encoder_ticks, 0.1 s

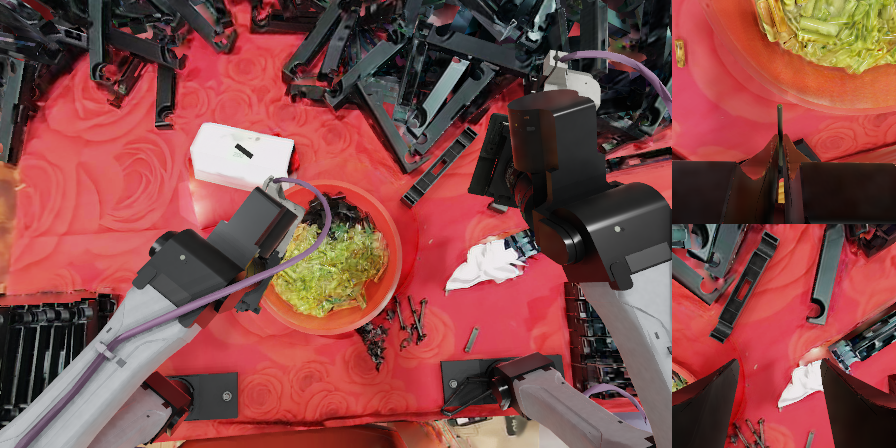R joints 16 77 78 -58 21 25, 308 -238 224, 59 -20 -78, -27 -96 4, 61. L joints -40 82 69 -70 -1 -9, 173 130 132, 10 -6 -99, -52 -86 0, 3. Camera 148 1 784, 18 -1 -98, -5 -100 0
2229,2922,2940,1387,2284,2331,61,1590,2981,2828,1253,2037,1945,3

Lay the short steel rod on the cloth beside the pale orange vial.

2293,2954,2890,1426,2384,2470,59,1675,2994,2815,1254,2040,2013,0
